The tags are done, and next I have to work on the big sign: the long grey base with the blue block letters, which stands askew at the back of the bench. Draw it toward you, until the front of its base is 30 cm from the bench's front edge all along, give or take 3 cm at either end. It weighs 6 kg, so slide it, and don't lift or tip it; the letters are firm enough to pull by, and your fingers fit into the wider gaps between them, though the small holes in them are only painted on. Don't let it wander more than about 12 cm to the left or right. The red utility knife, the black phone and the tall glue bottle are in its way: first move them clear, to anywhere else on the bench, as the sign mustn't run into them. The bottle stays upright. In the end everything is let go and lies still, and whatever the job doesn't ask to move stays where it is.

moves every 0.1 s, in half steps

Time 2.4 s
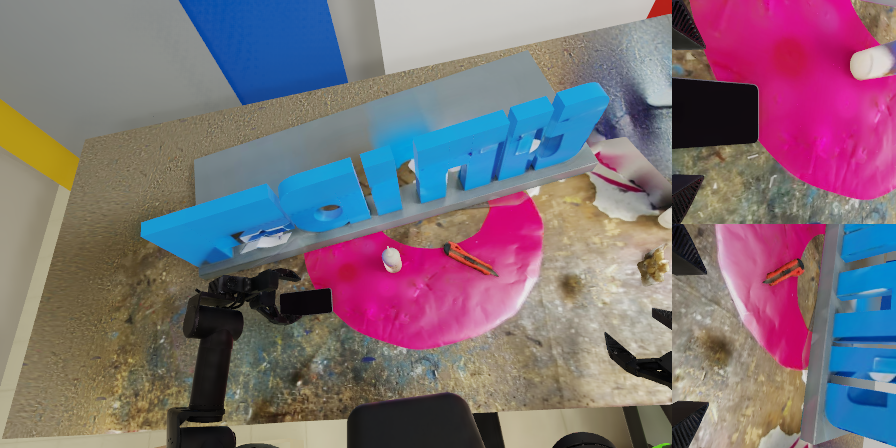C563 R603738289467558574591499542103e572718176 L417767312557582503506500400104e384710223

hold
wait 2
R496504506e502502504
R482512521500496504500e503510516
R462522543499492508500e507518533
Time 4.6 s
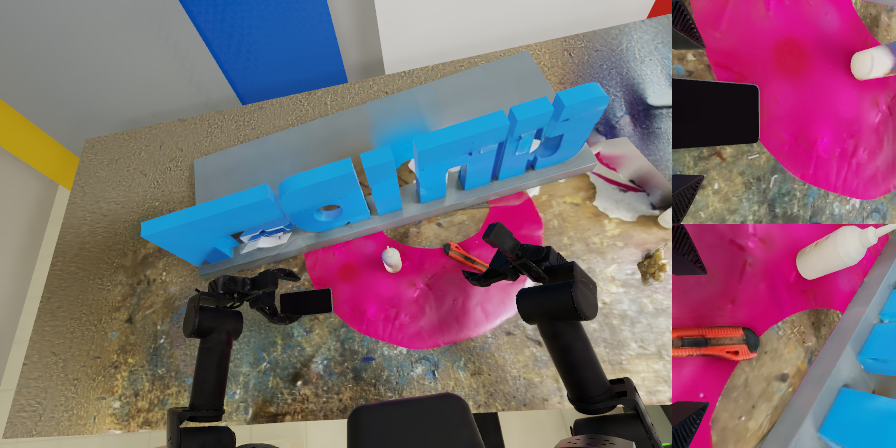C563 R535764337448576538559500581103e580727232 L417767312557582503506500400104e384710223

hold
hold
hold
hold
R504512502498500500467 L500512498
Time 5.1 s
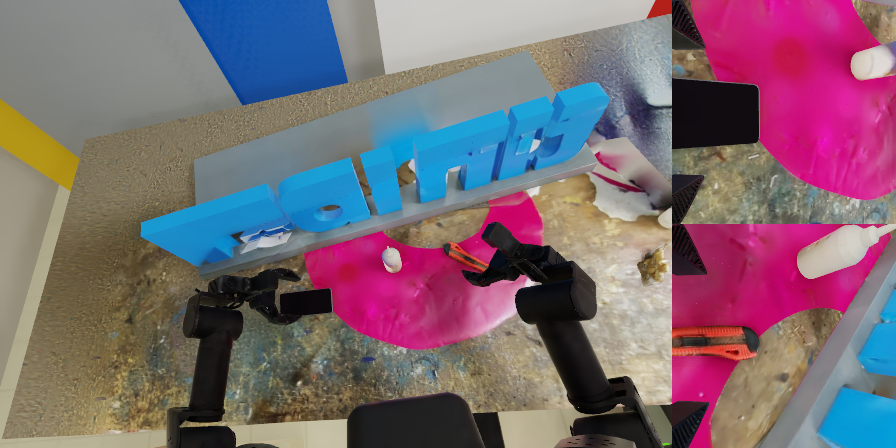C563 R535765337448577538558500581101e580727232 L417767312557582503506500400104e384710223

R506522502500500500467 L500524496
R502526504500500500472 L502530496
R500528502498500502487 L504530496500502498500e496496504
R496528502 L506530498e496494506
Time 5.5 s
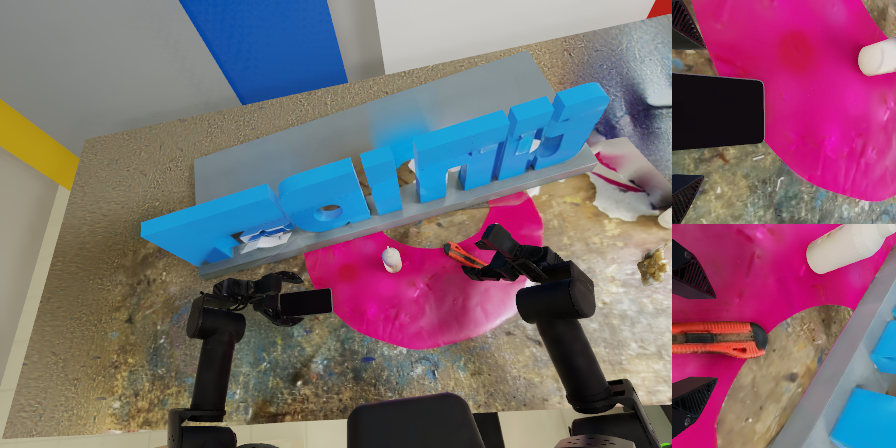C563 R536770338448577537558500581070e579727232 L418773311557582503505500400104e385710224

R496526504 L502526500
R496516500 L504514502
R496514500 L504512502
R496514502 L504514502
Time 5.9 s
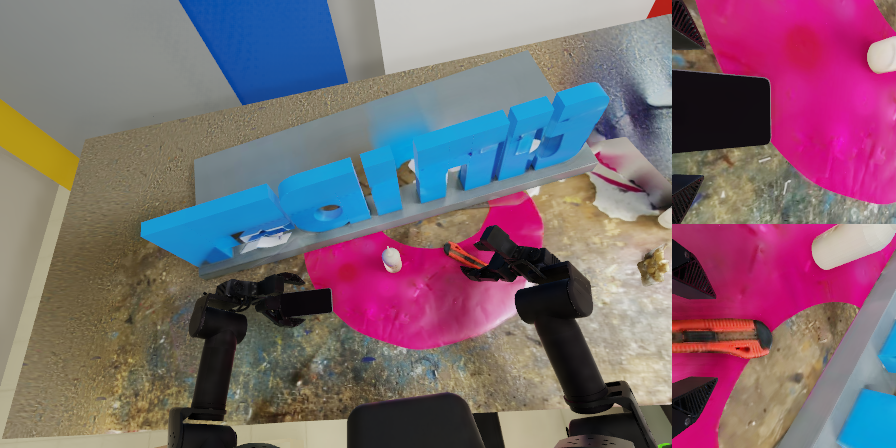C563 R535774338448577537558500581070e578728232 L418777311557582503505500400104e385710224

R496514500 L506514500
R496510500 L506510500
R496506498500500500460 L504504502500500500460
R496502498500500500460 L502502502500500500460e494494502
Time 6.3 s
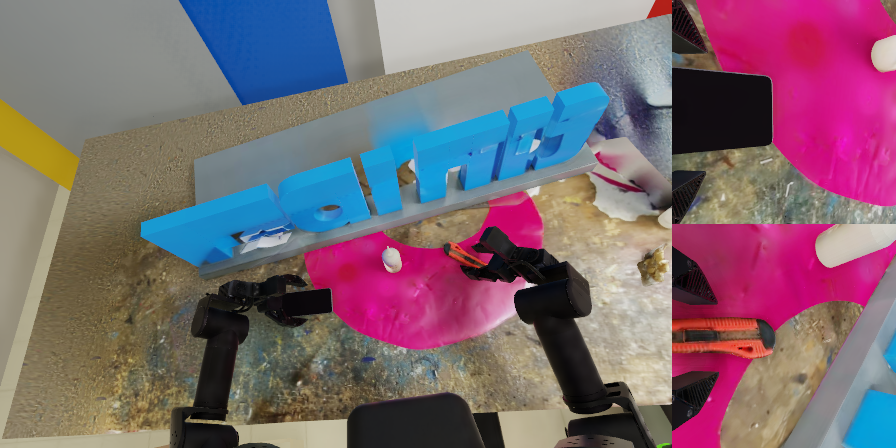C563 R535775338448577537558500581051e578728231 L418778311557582503505500400090e385711225

R496500498500500500460 L502500502500498500460
R496500500502500500460 L498500500500498500460
R496500500502500502464 L500506496500500500460
R498500498500500502464 L500506496498500500460
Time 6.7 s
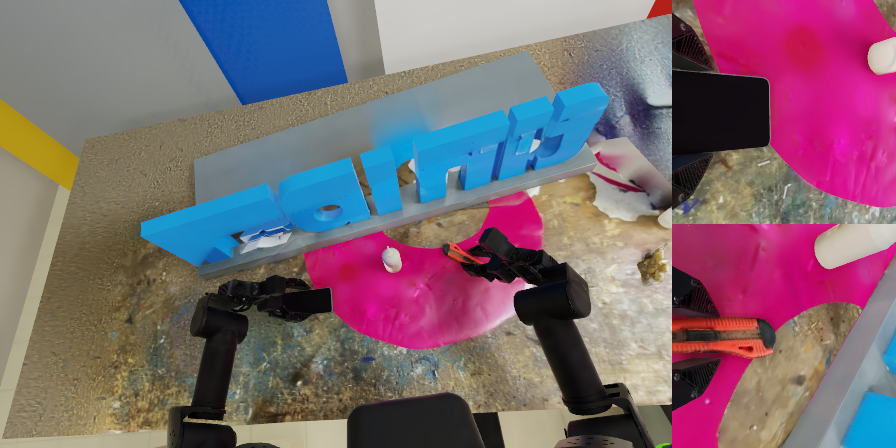C563 R535775338448577538558500581037e577728231 L418777312557582504505501400074e385710225

R500500500500500500464e508496503 L500506496498500500460
R500488500 L500494496
R502476500 L500482496
R500468504 L500470498
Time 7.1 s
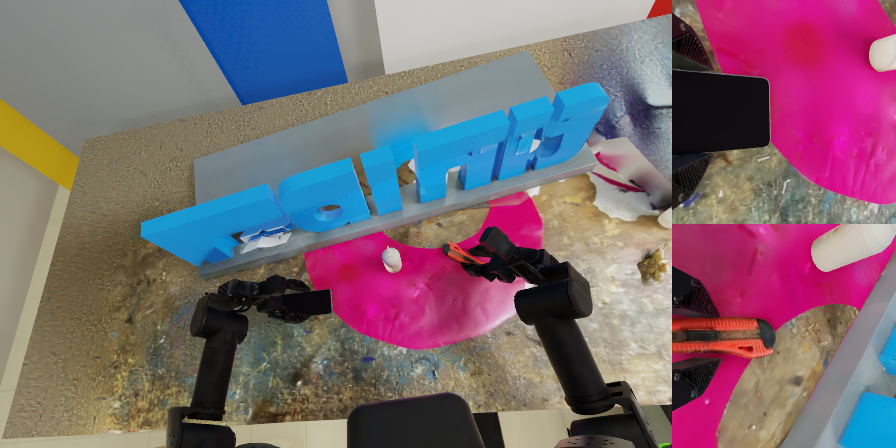C563 R535773338448577537559500581037e579727231 L418776311557582502505499400074e384710224

R502466504 L502462504
R500466502 L500462506
R502468504 L500464504
R500480504 L502474504
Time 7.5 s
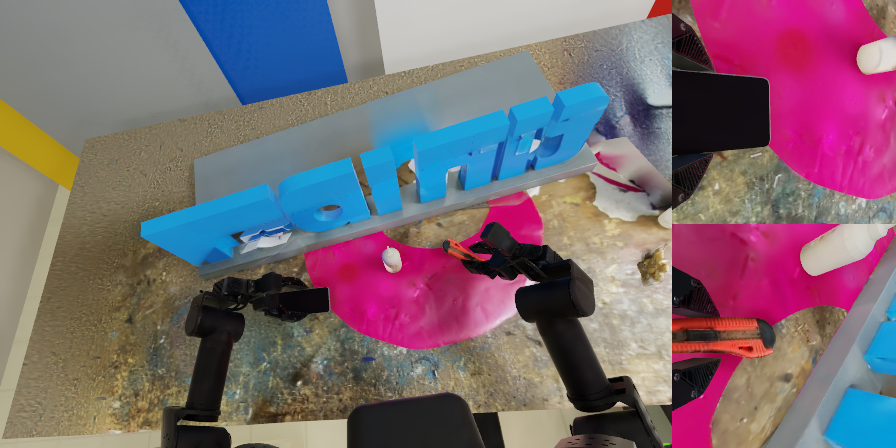C563 R535767338448577537558500581037e580727233 L418771311557582502505499400074e383708224

R502492504 L502486504
R500498500 L502492504
L502492504e492490499
L502492504e492490499
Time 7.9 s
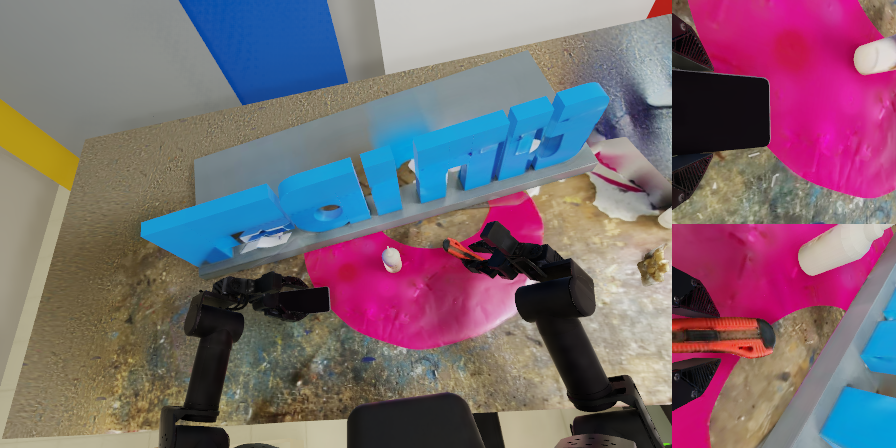C563 R535766338448577538558500581037e580726233 L418770311557582502505499400074e382707224

L500494504
L502494504
L502496502
L502496502
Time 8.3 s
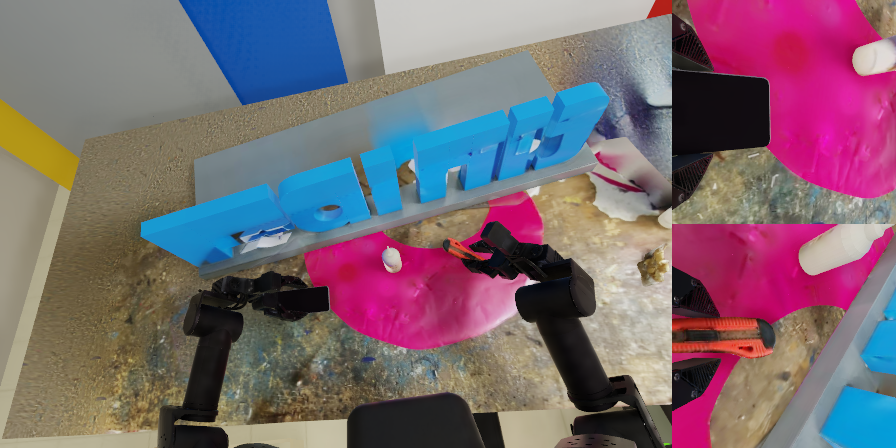C563 R535766338448577538558500581037e580726233 L418769311557582503505500400074e382707224

hold
hold
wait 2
L506500500500498500490e500500496
L520502502502494498490e499504488
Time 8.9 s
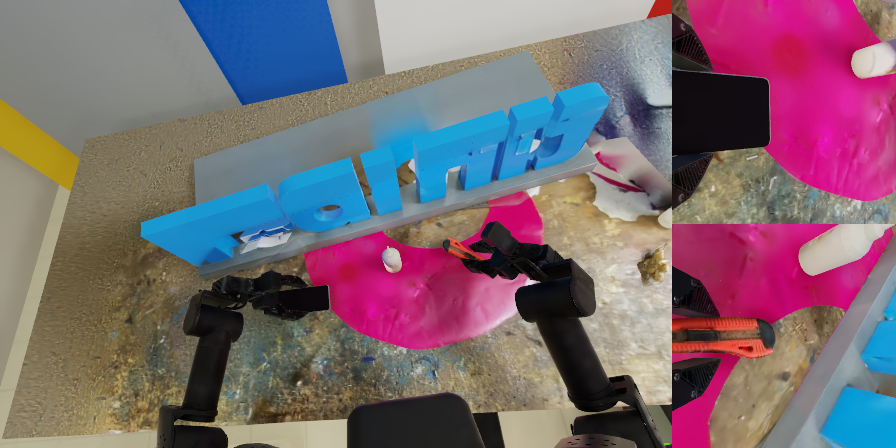C563 R535766338448577538558500581037e580726233 L419769312558582504507501400074e381707223

L540504497504488494490e500506476
L557504492505482492490e501508464
L568506483503480492490e501508458
L576506474501476492490e502508452
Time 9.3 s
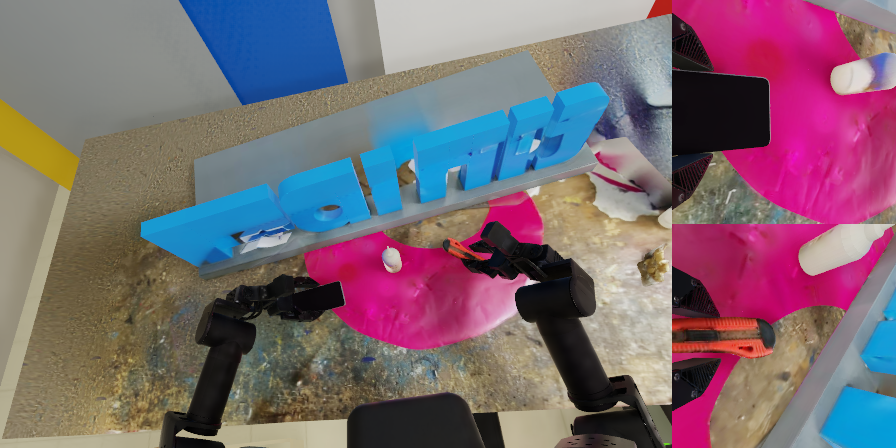C563 R535766338448577538558500581037e580726233 L431769312560578516522504402074e382708216

L577506462501474492490e502506444
L576506448498474494490e503504440
L569506433494476498490e503500438
L564504423494478500490e503496440
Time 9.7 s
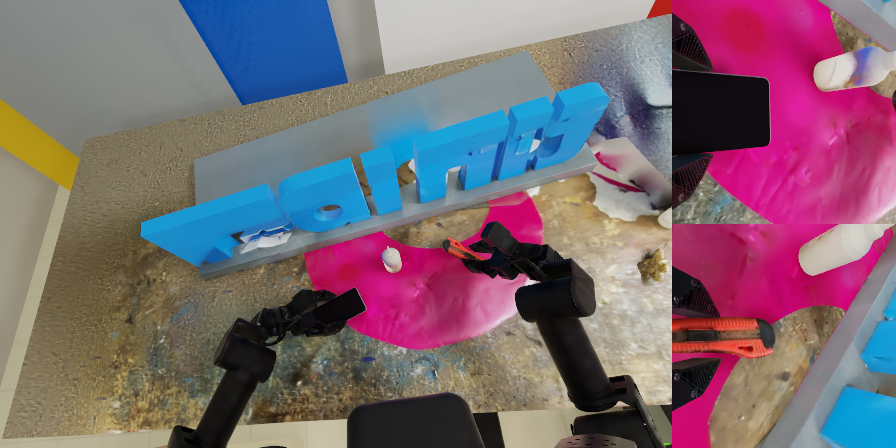C563 R535766338448577538558500581037e580726233 L445770303558577528541502409074e382709205

L555502416494478502490e503492440
L543500411492482505490e502490444
L533498414491486507490e502488452
L526496428494490506490e501488460
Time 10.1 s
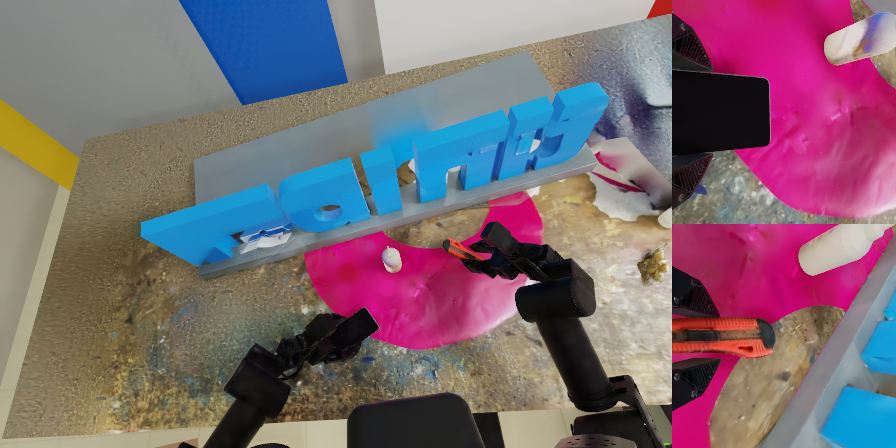C563 R535766338448577538558500581037e580726233 L453770287550581532553500415074e382707196

L517496443496494504490e501490468
L509498465498496504490e500492480
L503500484e501496492
L500500494
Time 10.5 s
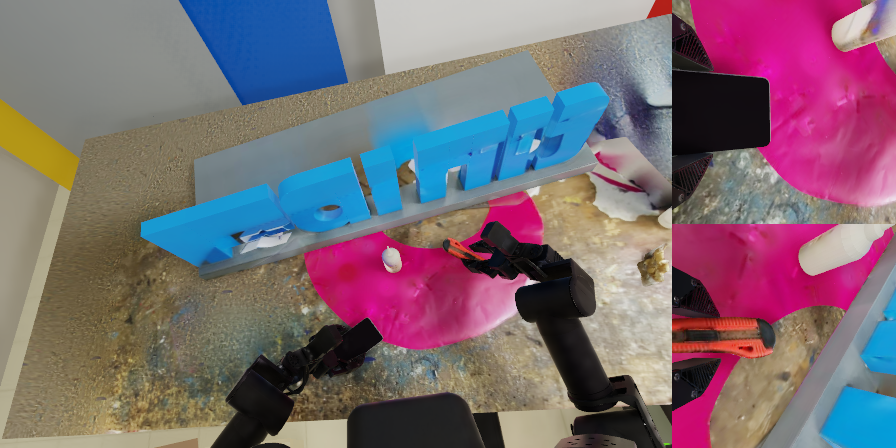C563 R535766338448577538558500581037e580726233 L454769281548582532555500417074e382706192

hold
hold
hold
hold
R493498489500492500490e510496497
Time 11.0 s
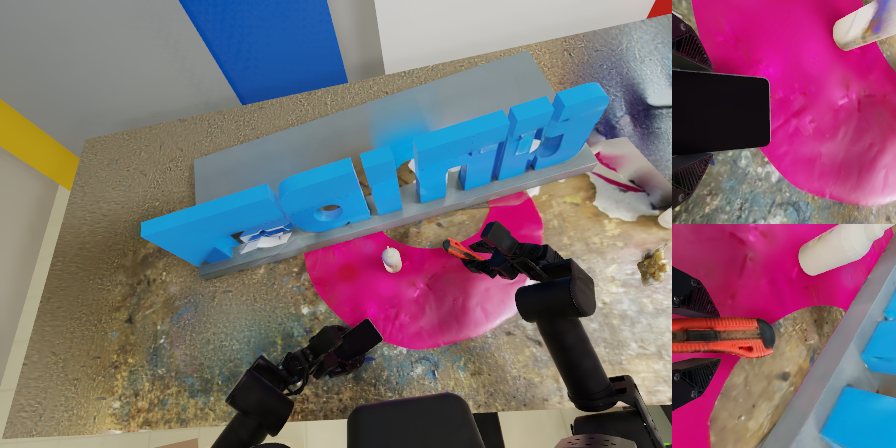C563 R534766338447576537557500582037e582726232 L454769281548582532555500417074e382706192

R470496453504470496490e539486485
R447498404504444494490e568470471
R435506352500428494490e587456465
R440512325496424498490e587448465
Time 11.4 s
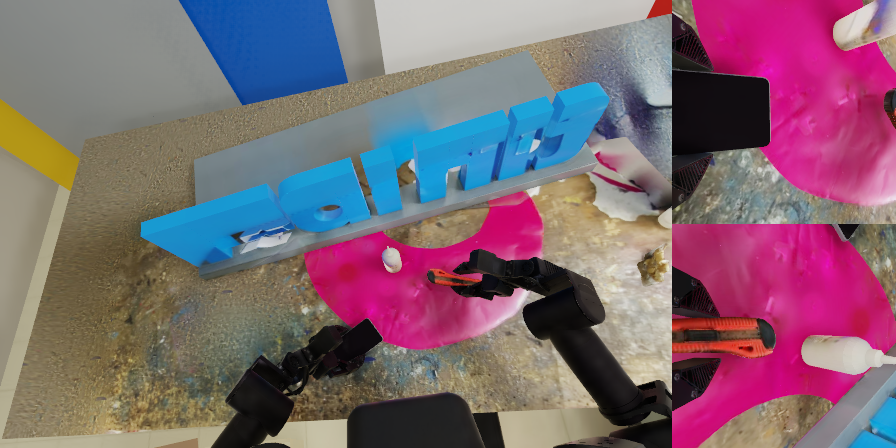C563 R522765315437576515519497598037e594720228 L454769281548582532555500417074e382706192

R453512328494434500490e573448470
R477510380494460500490e548464480
R494506445496484500490e519484491
R501502488
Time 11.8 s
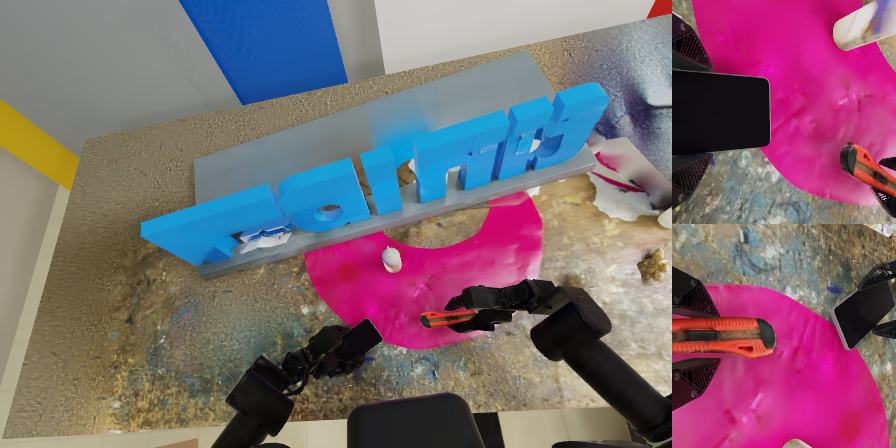C563 R517766295436576496494500600037e603714224 L454769281548582532555500417074e382706192

hold
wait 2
R500508500 L500508500
R500516500 L500516500
R500522500 L500524498
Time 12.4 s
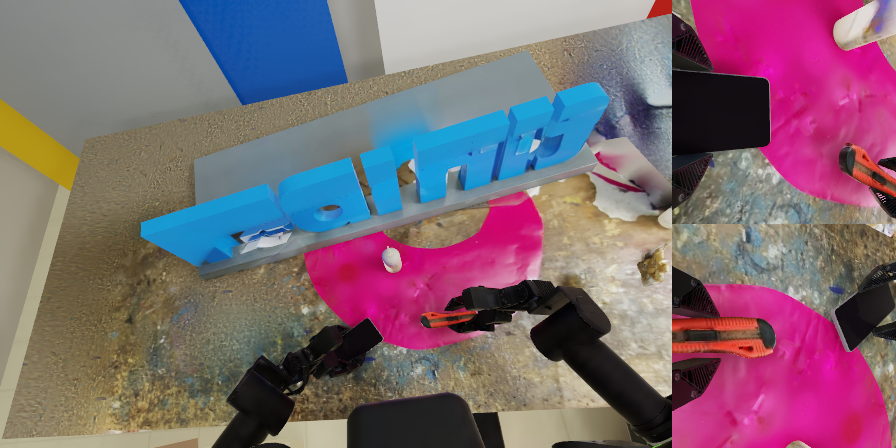C563 R518768295436576496494500600037e602714224 L454771281548582532555501416074e382706192

R500522500 L500524498
R500522500 L500524498
R500522500 L500522500
R500520498 L500522498
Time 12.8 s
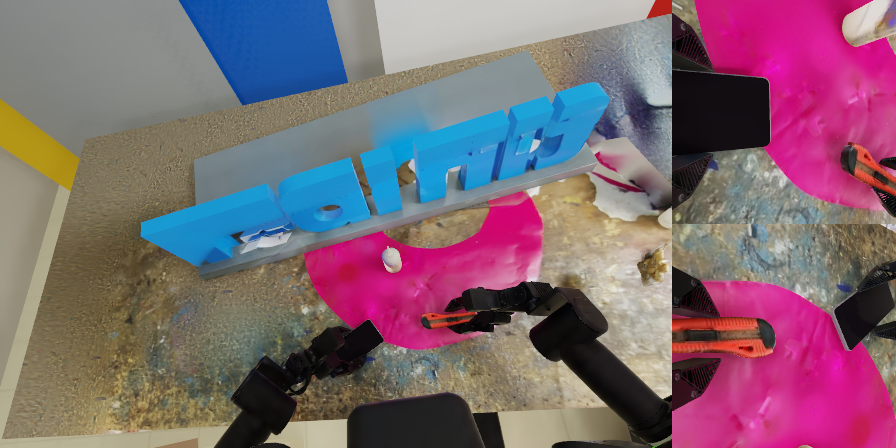C563 R518772296436576496494500600037e602714224 L454775281548582532555500416074e383706192

R500520498 L500520500
R498516500 L500516500
R498512500 L500512500
R498506502500500500519 L500508500500500500514
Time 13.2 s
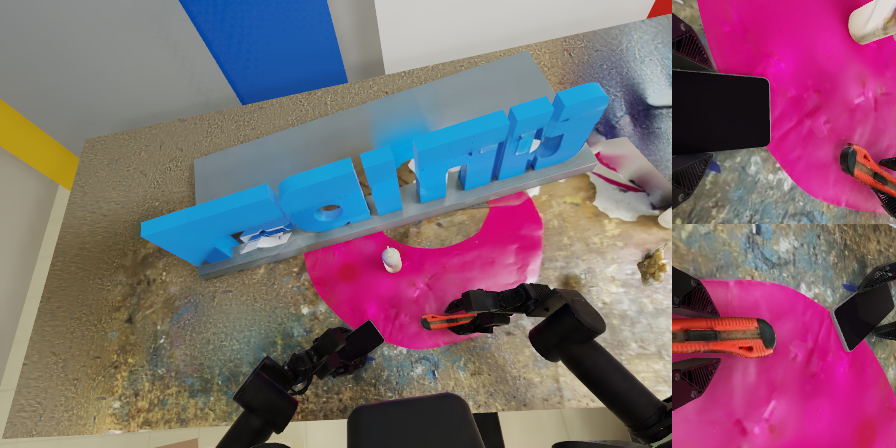C563 R518775295436576496494500600037e601715224 L455777281548582532555500416074e383706191

R500504502500500500519 L500504500500500500514
R498502502500500500516 L500504500500498500512
R500502500500500500507 L498504498498498500506
L500504498
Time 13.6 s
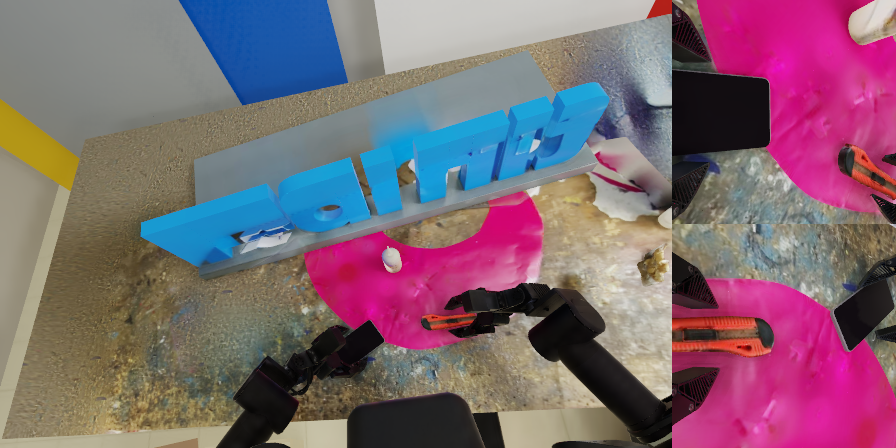C563 R518775295436576496494500600054e601715224 L454778281548582532555500417087e383707191

hold
hold
hold
R500488500500500500535 L500492498
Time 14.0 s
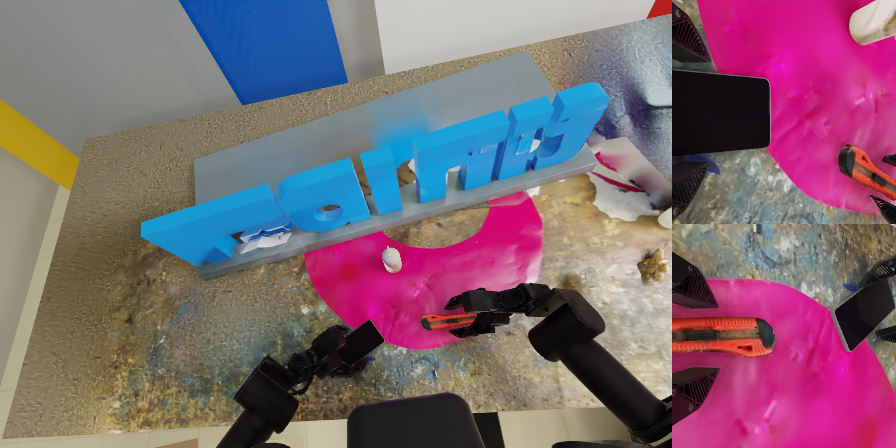C563 R518775295436576496494500600059e601715224 L455778281548582531555500417087e383707192

R500476500500500500535 L500482498
R500470502500500500526 L500476502
R500470502500500500510 L500476502
R500470502 L500476502
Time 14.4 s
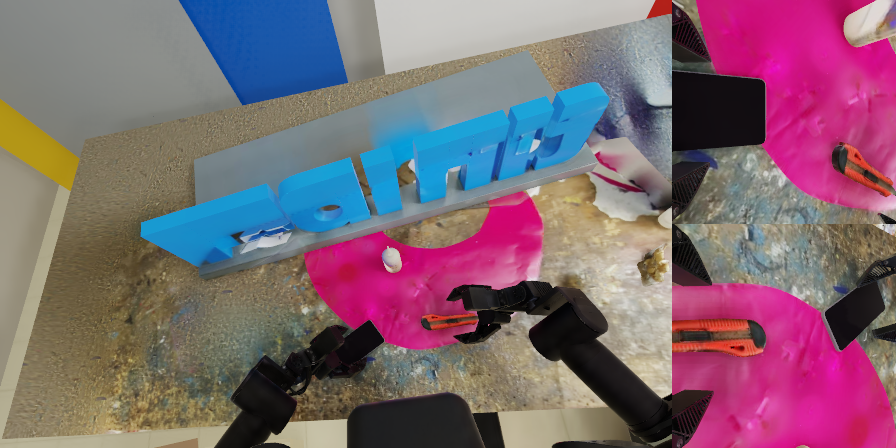C563 R517769295436576496494501600090e602714224 L455774281548582531556499417087e383706192

R502470502 L500474502
R502470502 L498474502
R500468502 L498476502
R500480502 L500486502
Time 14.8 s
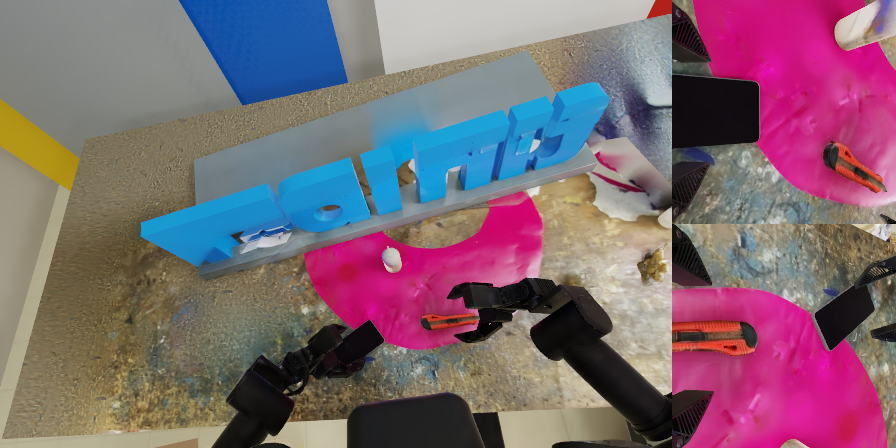C563 R517764295436576496494500600090e603713225 L454769281548582531556499417087e383706192

R502492502 L500494502
hold
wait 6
L505500514504496498500e508508499
L518498556513484493500e530534498
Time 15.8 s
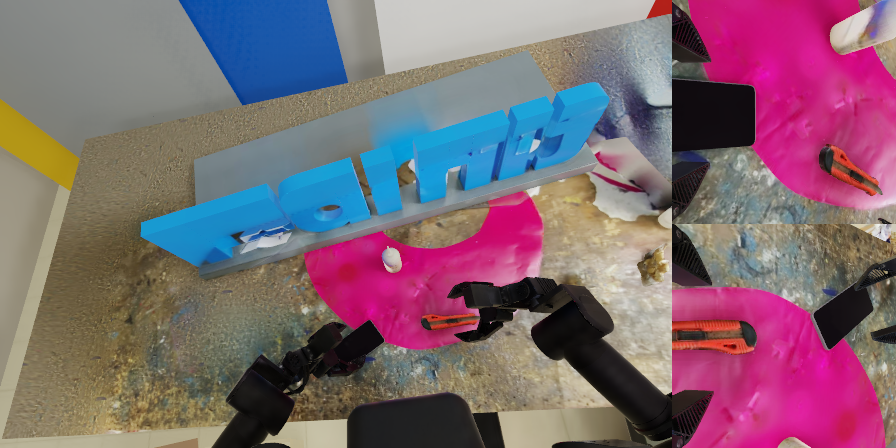C563 R518764295436576496494500600090e603713225 L455769284547581535558501418087e385708192

L534496603523468484500e564566503
L553484637530456476500e593586513
L571472648528452472500e616592531
L589454647528456470500e627586548
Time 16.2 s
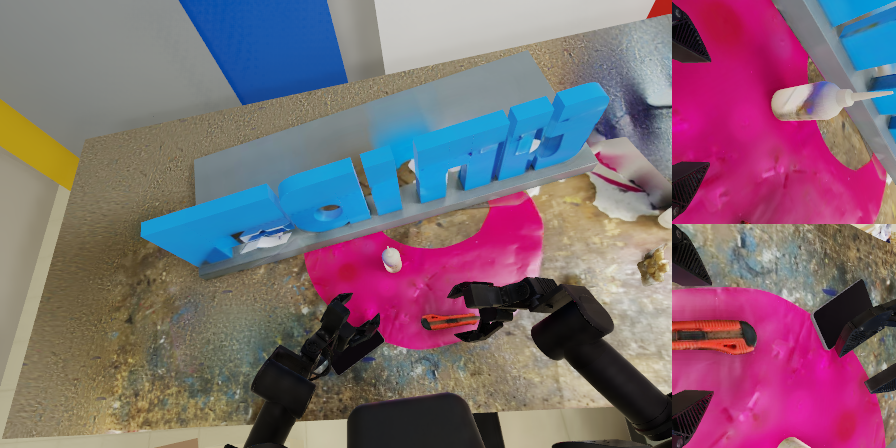C563 R518764295436576496494500600090e603713225 L465765311542564564581506441087e402723196

L594442634526462472500e622568556
L582444603518472477500e604548552
L557458563511484485500e569526538
L528478526505492492500e529510516
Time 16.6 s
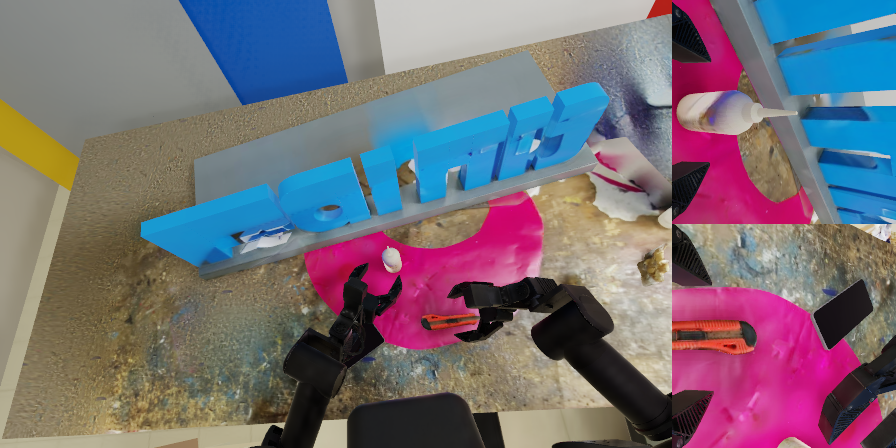C563 R518764295436576496494500600090e603713225 L478756329537550578590500457087e419732204

L508496505
hold
hold
hold
L505508510
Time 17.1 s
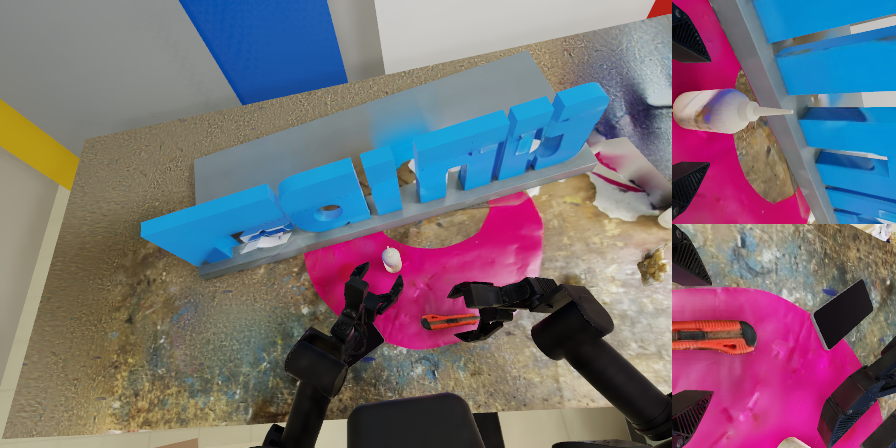C563 R518764295436576496494500600090e603713225 L478756329537550578590500457087e420732204

L507514519
L508514523
L510514523
L512514523e494500528
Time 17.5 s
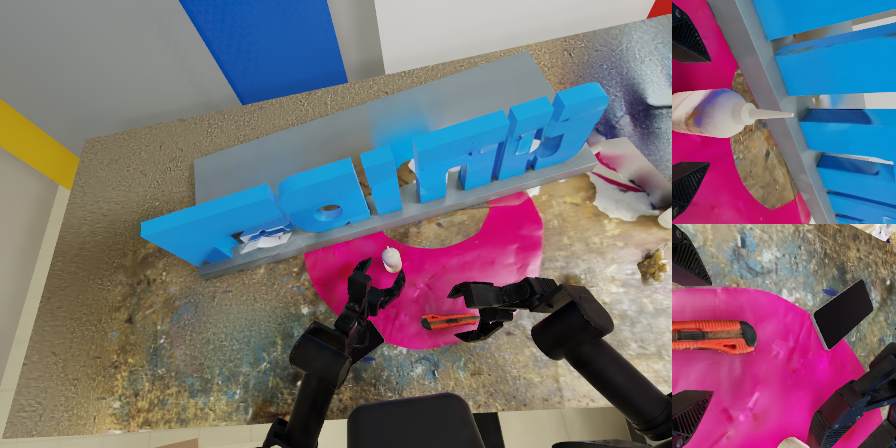C563 R518764295436576496494500600090e603713225 L480759334537550578591499458087e421733208

L512514523e492498527
L508514525
L510512523
L509508515
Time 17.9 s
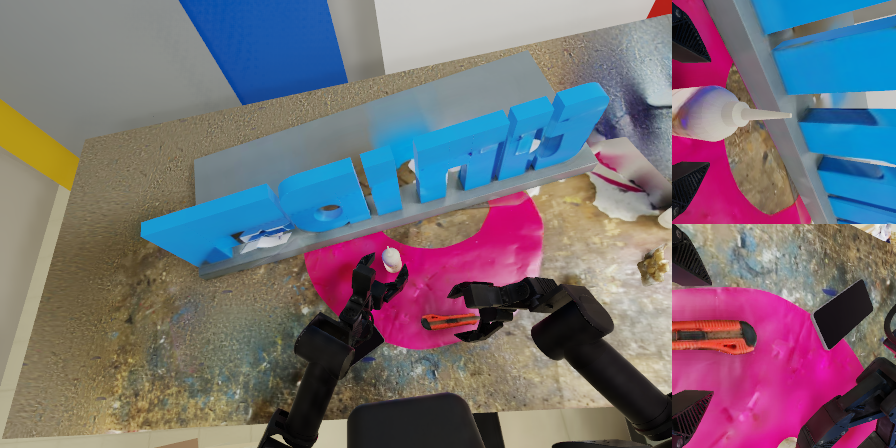C563 R518764295436576496494500600090e603713225 L482761338537550578591500458087e421733213

L507506511
L507508511e491496515
L507508511e487496517
L501506508
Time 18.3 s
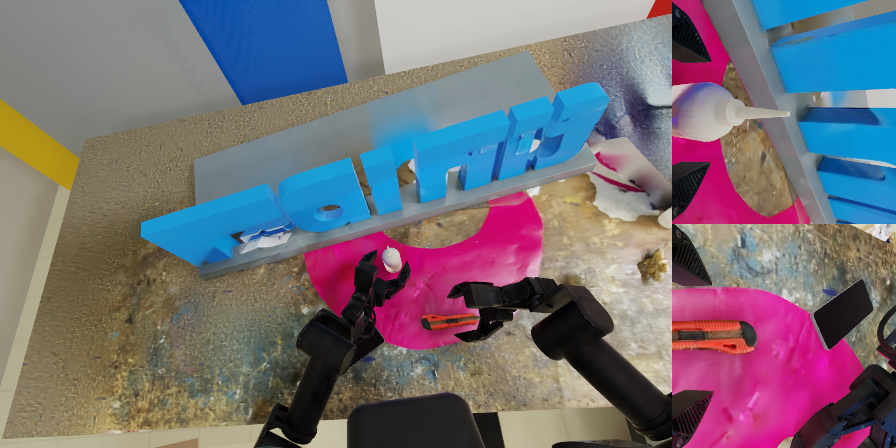C563 R518764295436576496494500600090e603713225 L483763340537550578591499458087e420732216

L500502504502502502460
L500502500500502500460
L500504500500500500460
L500502500500500500460
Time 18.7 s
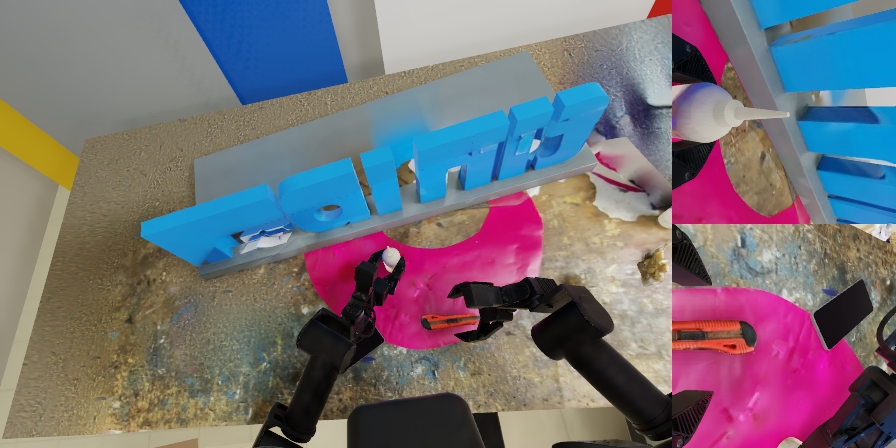C563 R518764295436576496494500600090e603713225 L483763340538550578590500457049e420732216

L500502500500500502460
L500502500500500500460
L500502500500500500460
L500490498
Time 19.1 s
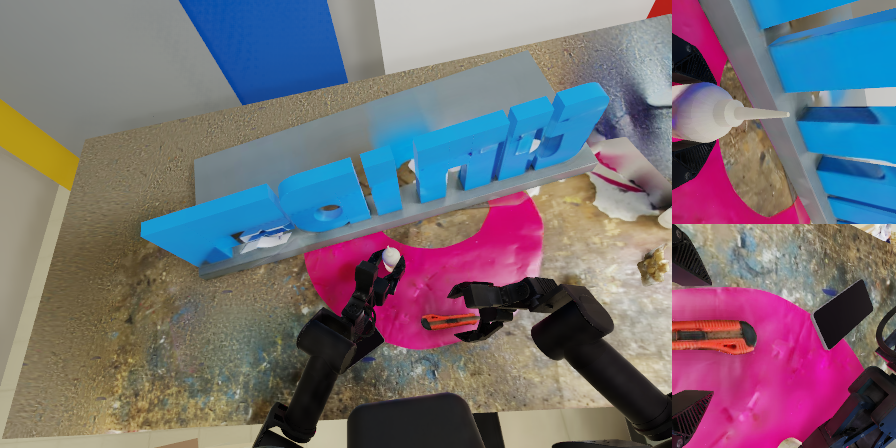C563 R518764295436576496494500600090e603713225 L483763340537550578590500457049e420732216

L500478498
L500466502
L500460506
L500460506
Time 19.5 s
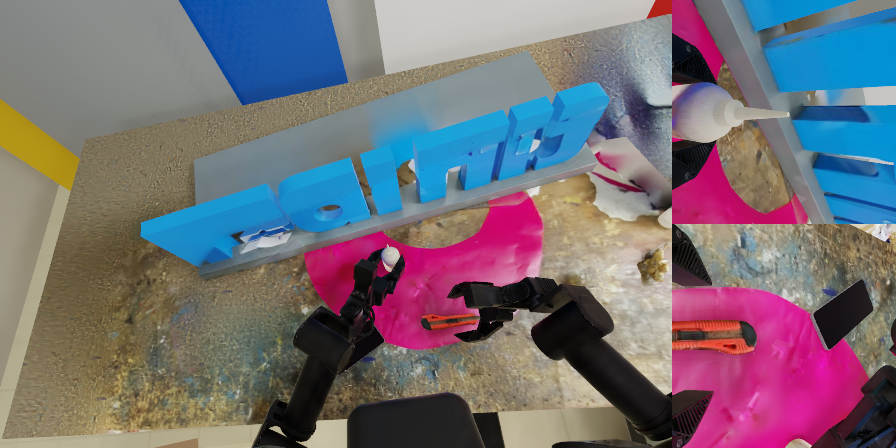C563 R518764295436576496494500600090e603713225 L483758340537551578590500457049e420732217

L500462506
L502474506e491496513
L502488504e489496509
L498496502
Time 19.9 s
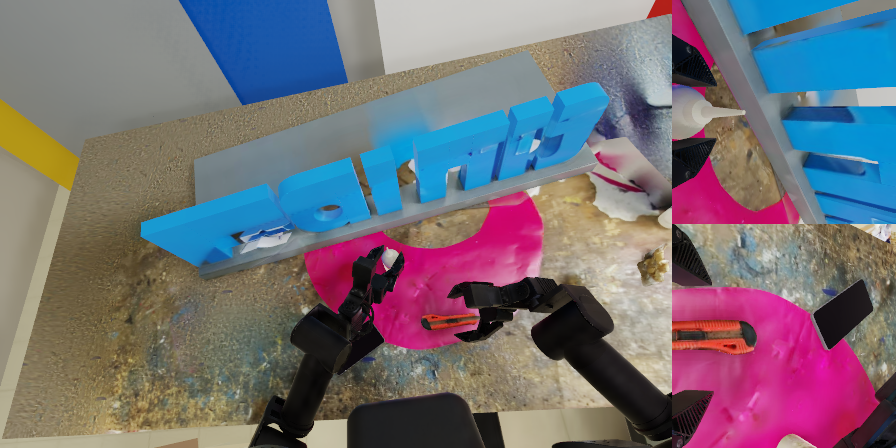C563 R518764295436576496494500600090e603713225 L483754340537550578590500457048e419732219

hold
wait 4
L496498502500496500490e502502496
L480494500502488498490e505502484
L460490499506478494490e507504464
